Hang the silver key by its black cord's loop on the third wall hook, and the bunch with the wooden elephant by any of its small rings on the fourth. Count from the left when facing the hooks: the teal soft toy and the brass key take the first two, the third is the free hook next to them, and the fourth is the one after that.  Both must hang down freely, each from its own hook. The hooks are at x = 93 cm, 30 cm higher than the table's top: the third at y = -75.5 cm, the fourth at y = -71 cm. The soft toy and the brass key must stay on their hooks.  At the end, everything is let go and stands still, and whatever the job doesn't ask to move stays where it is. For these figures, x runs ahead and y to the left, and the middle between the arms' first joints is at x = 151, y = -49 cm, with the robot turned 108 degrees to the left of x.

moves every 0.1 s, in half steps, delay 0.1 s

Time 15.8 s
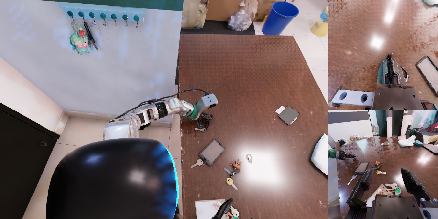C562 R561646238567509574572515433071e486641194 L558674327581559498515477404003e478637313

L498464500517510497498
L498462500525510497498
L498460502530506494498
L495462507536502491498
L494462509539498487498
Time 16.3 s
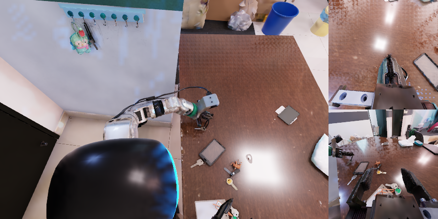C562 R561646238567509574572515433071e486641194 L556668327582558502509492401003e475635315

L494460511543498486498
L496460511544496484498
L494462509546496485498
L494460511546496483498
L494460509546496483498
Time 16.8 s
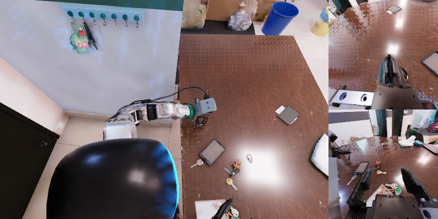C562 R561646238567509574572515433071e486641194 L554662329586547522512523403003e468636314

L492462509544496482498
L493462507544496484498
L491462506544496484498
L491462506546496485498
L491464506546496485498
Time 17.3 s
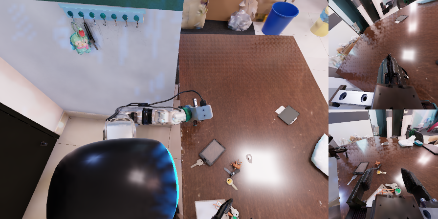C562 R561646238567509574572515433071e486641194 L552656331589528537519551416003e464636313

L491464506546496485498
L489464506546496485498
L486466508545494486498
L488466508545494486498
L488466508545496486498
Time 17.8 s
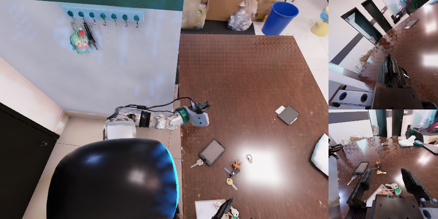C562 R561646238567509574572515433071e486641194 L549649332589504546529573438003e462636313

L486468508547496487498
L487472506541496488498
L489476504534496490498
L493484503522498494498
L498492502511500498498
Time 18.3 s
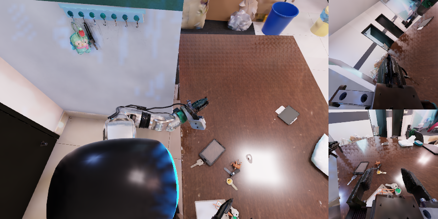C562 R561646238567509574572515433071e486641194 L547643334586484548537584461003e462636313

L500496500
L500496500
hold
L500496500
hold
hold
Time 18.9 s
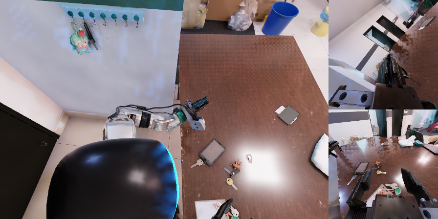C562 R561646238567509574572515433071e486641194 L547643334586482547538585464003e462636313

hold
hold
L479482512500496500498
L461466523500492500498
L438442537500484498498
L424426544498480498498
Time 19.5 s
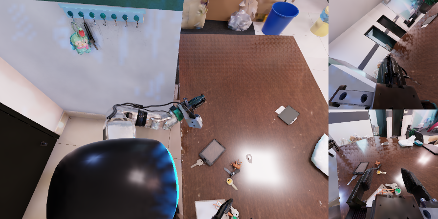C562 R561646238567509574572515433071e486641194 L542639336585482549538586466003e457633314

L415416549499478496498
L415412549499478496498
L417412551499478496498
L415412551499480496498
L410414552501478494498
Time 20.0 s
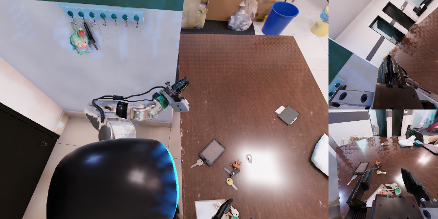C562 R561646238567509574572515433071e486641194 L523624347576482562542586472003e442623313

L405418551501476494498
L412432542501476494498
L420444535501478496498
L426454532498480498498
L451472521498486500498
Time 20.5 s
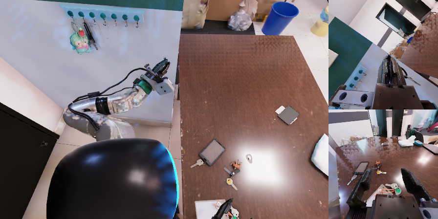C562 R561646238567509574572515433071e486641194 L505609357564480574549585480003e431614305

L451472521500486500498
L438472527500482502498
L422468534498478502498
L446476524498484500498
L444476524500484500498
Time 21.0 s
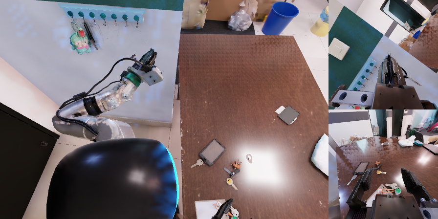C562 R561646238567509574572515433071e486641194 L493602361556480580551585486003e427611299

L433474528500482502498
L418466535498476502498
L442476525498484502498
L440474525498482502498
L429472529498480502498
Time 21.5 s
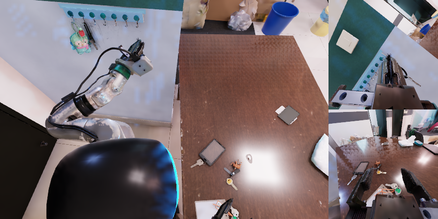C562 R561646238567509574572515433071e486641194 L483596366548480586552585491003e425609295

L416464534500476502498
L438476525500482500498
L436478524500484500498
L425480530498482502498
L409476537498478502498
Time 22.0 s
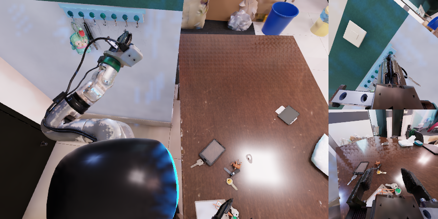C562 R561646238567509574572515433071e486641194 L471591371539480590553585496003e424607293

L407480539500480502498
L405486538500482500498
L404490540500484502498
L432490525502488502498
L434488526502488502498
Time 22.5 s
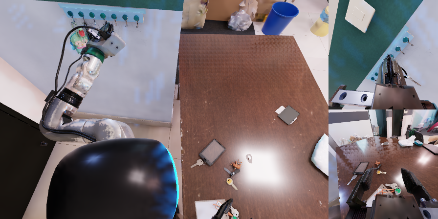C562 R561646238567509574572515433071e486641194 L455589380529481594554584500003e424606293

L434488526502488502498
L425490528502486502498
L432490523502488502498
L450490515502492502498
L457488512502492500498
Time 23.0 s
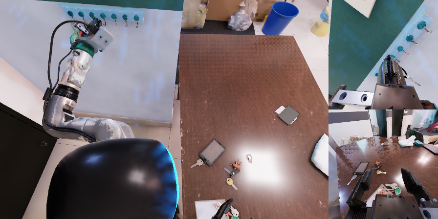C562 R561646238567509574572515433071e486641194 L444589386524481595553585503003e425606296

L462488509500492500498
L464488509500492500498
L464488507502494502498
L468488506502494502498
L468488506502494502498
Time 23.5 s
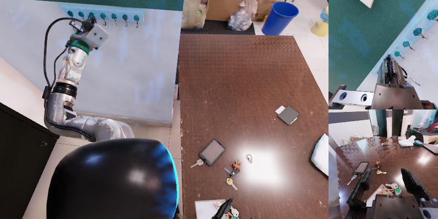C562 R561646238567509574572515433071e486641194 L439589388522481596553585504003e426606297

L471488504502494500498
L471488504502494500498
L475490501
L482488499
L484488497
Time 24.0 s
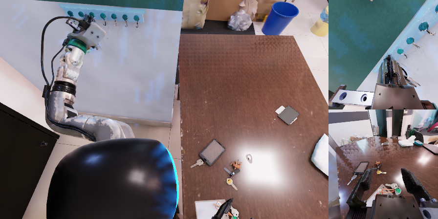C562 R561646238567509574572515433071e486641194 L437589390521481596553585505003e426606299

L486488497
L486490497
L486490497
L486492497
L490494498
L494498499
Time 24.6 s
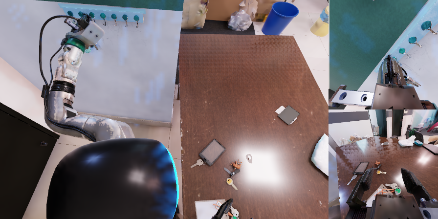C562 R561646238567509574572515433071e486641194 L435588390520481596552585506003e426605299

hold
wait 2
L498500508
L499500514
L503500525
L508500532
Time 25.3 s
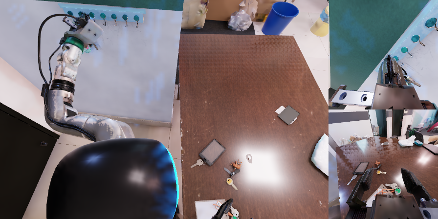C562 R561646238567509574572515433071e486641194 L434588391519481596552585507003e426605300

L506502524
L502508521
L504508519
L506508522
L502510519
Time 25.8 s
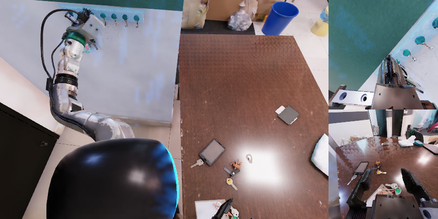C562 R561646238567509574572515433071e486641194 L434587396518480596553584507003e429604305

L503512517
L504514513
L504512511
L504512511
L506510509
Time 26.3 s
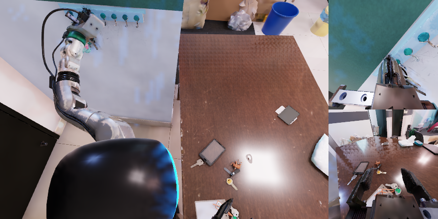C562 R561646238567509574572515433071e486641194 L433588399518480596553585508003e431605308

L507508505
L512506502
L514506503
L512506502
L507506503
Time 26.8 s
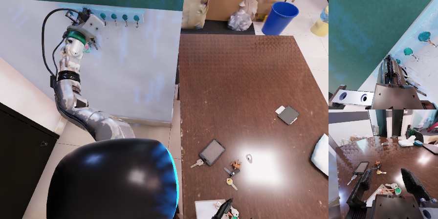C562 R561646238567509574572515433071e486641194 L433589399518480596553585507003e431605309

L507504503
L506502501
L506502501
L504500501
hold
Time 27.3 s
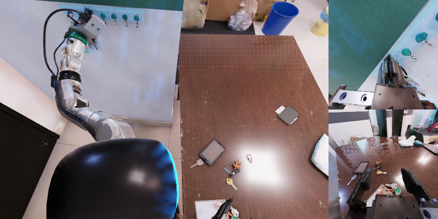C562 R561646238567509574572515433071e486641194 L434590399519481596552585507003e431605309

hold
hold
hold
L500502502
L497504504502500500498
L497508507506500499498
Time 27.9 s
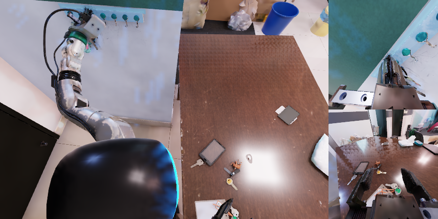C562 R561646238567509574572515433071e486641194 L434590400519481596552585507003e432605310

L494510511508500500498
L492512509513498498498
L493512507516498499498
L496516501514498501498
L498516500510498502498
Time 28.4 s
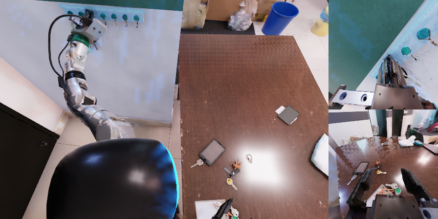C562 R561646238567509574572515433071e486641194 L433592402518472594554583514003e436607314

L500516498506500501498
L502516500506500501498
L506514501
L504516499
L502516498502500500498
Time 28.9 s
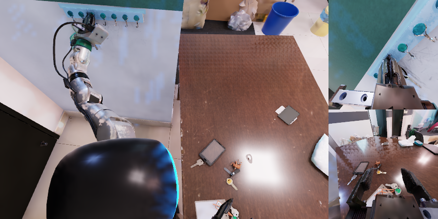C562 R561646238567509574572515433071e486641194 L433595402518467593554582519003e439609317

L506516499
L502518500502500500498
L506514501504502501498e518502514
L504516501
L502512500
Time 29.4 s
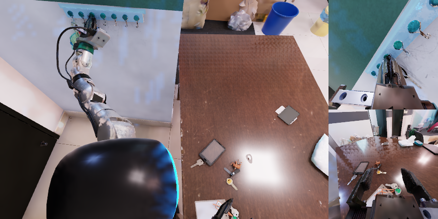C562 R561646238567509574572515433071e486641194 L433598401517465592555581521003e442610319

L504506501
L504504503
L502504502
L502502502
hold
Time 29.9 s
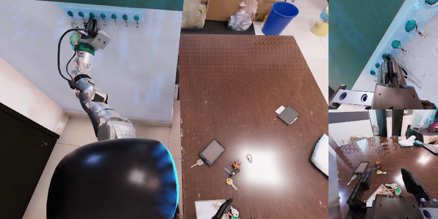C562 R561646238567509574572515433071e486641194 L434599401518465592554582521003e442610319

hold
hold
hold
L500498500500500500528
L500498500500500500528
L500498500500500500519
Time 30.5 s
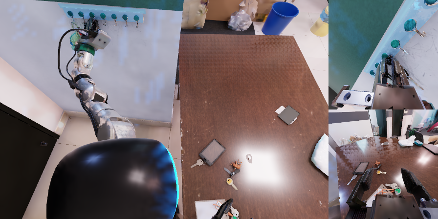C562 R561646238567509574572515433071e486641194 L434599401517465592554582520019e442610319

hold
hold
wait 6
L500504492500500500496
L497506483
L500510467498500498500
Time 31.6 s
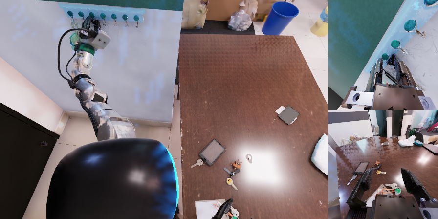C562 R561646238567509574572515433071e486641194 L434599401518465592554582520027e441611317

L506510460497502495500e440528423
L539500457496508487500
L548498452492510480500
L559496446485512473500
L567494448483514470500
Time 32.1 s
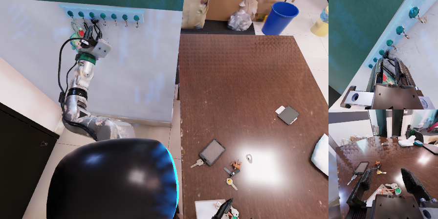C562 R561646238567509574572515433071e486641194 L438603391518470594561579513026e430616302

L553496459486512477500
L549496459486512479500
L550498455482510476500
L540498461486508479500
L546498462486510479500
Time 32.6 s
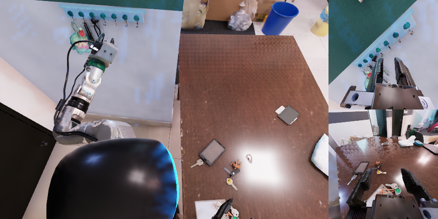C562 R561646238567509574572515433071e486641194 L451603381524480595575566495026e427616292

L548502461486510479500
L542504463487508481500
L549510469487510485500
L554518472486512487500
L558522473486514487500
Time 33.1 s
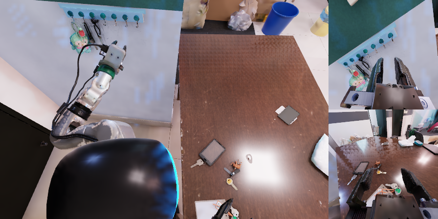C562 R561646238567509574572515433071e486641194 L464605373531488594582553479026e426616289

L562524475488516488500
L564524476488516489500
L568526477486518489500
L568526477486518489500
L568526477486518487500
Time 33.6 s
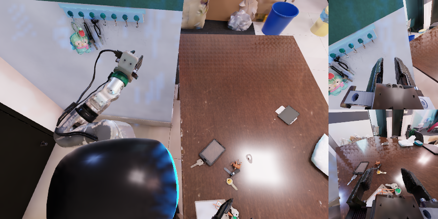C562 R561646238567509574572515433071e486641194 L480612367545496589582542461026e427618291

L568526477486518487500
L568526477486518487500
L568528477486516487500
L568528477486516489500
L570528477486518489500
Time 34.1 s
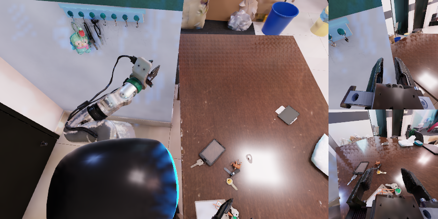C562 R561646238567509574572515433071e486641194 L496618361558502581578528443026e431623296

L570528477486518489500
L567528479486518489500
L563530471487518493500
L560530465488522498500
L556528462490522500500
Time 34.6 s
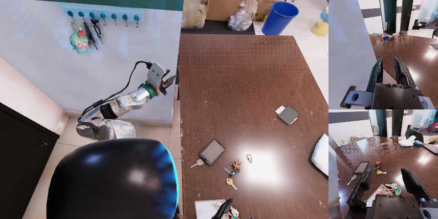C562 R561646238567509574572515433071e486641194 L512625355571507570568515429026e437627302

L555526458491524502500
L554526452491524504500
L550522451491524504500e516498523
L553522449491526504500e517498526
L555522448491526504500
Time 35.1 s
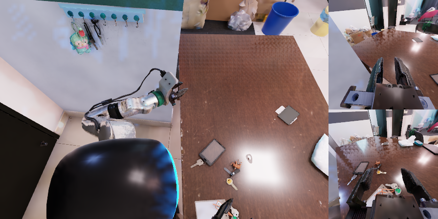C562 R561646238567509574572515433071e486641194 L524632343583516553552511415026e441628306

L552520453491524502500
L552522451491526504500
L555524450491526506500
L552524451493524505500
L552524451493526505500
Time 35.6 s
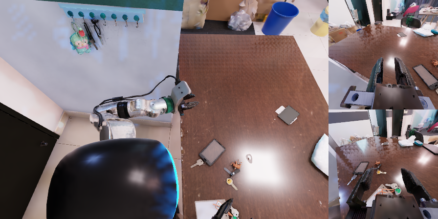C562 R561646238567509574572515433071e486641194 L536638331591524533533505406026e447629311

L553526449493528505500
L552522453493526505500
L549524448497526506500
L550524444499528506500
L546520450501526504500
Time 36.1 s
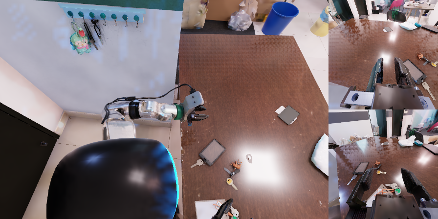C562 R561646238567509574572515433071e486641194 L546645319594531511511500401026e456631315

L546520450504528503500
L547522446506530503500
L544518450506528501500
L544516450506528501500
L548518444506530503500
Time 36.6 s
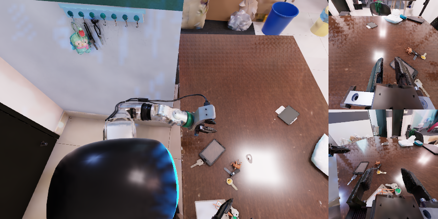C562 R561646238567509574572515433071e486641194 L554652306592537489489500401026e466633316

L547514448506528501500
L545518448506528501500
L548520442506530503500
L549514446504528501500
L547512448504528501500
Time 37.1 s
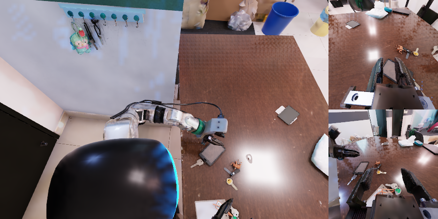C562 R561646238567509574572515433071e486641194 L562659294585543470467500406026e477634316

L542512451504526499500
L541504455505524497500
L536500464503518496500
L530492473503514494500
L529488477503512494500
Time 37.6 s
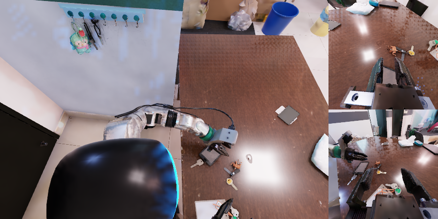C562 R561646238567509574572515433071e486641194 L568665285577547457451499413026e487634313

L529486477502510492500
L531484478502510492500
L529482479502510492500
L529480479502510492500
L529480479502508492500
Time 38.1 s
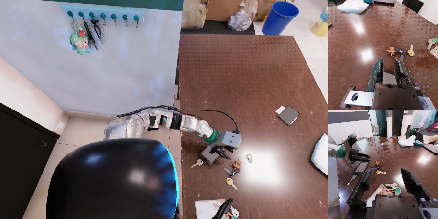C562 R561646238567509574572515433071e486641194 L570667282573548452446499416026e491634311

L529480479502508492500
L526476483502506490500
L521474486502506490500
L521472488502504490500
L520472490500504490500
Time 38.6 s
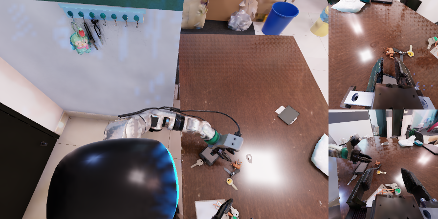C562 R561646238567509574572515433071e486641194 L571668280571549450443498418026e493634310

L522470490500502490500
L522470490500502490500
L515478495502502492500
L509486496
L507490497
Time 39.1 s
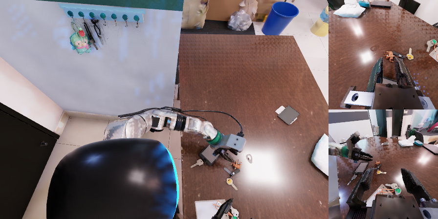C562 R561646238567509574572515433071e486641194 L573666279572547449442501418026e494634310

L504494499
L502496498
hold
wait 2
L499510496500496502500
L497520493500494502500
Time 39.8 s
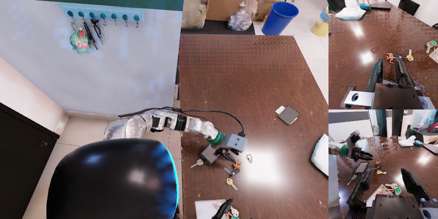C562 R561646238567509574572515433071e486641194 L573665278573546449442501418026e495634309

L494536491502490502500
L491542492502490502500
L493536495502492502500
L495532495502494502500
L495530495502494502500
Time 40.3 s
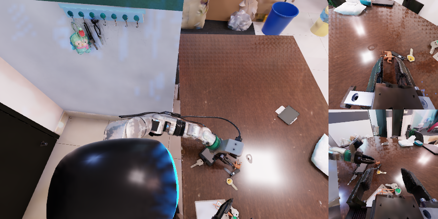C562 R561646238567509574572515433071e486641194 L573670276575546453447500415026e494636306

L493530493504494503500
L494524497
L499520496
L503520494
L503514493
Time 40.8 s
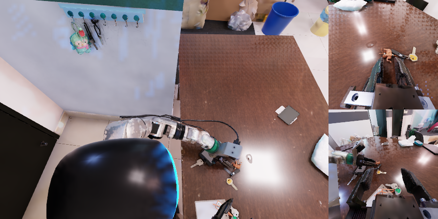C562 R561646238567509574572515433071e486641194 L573674275577547456450501413026e494637304

L505512495
L503512494
L501510494
L498508498
L496506497
